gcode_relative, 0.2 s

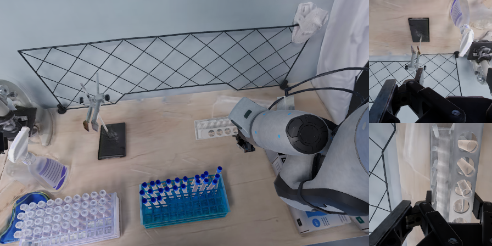R 504 -165 117, 58 7 -81, -81 0 -58, 55. L 351 357 402, 50 0 -86, 0 100 0, 88. Camera 135 48 735, 54 -7 -84, -13 -99 0

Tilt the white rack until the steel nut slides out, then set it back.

T1 G91 G1 X-1.2 Y-2.3 Z2.2 A5.0 B0.7 C0.2 S15.5
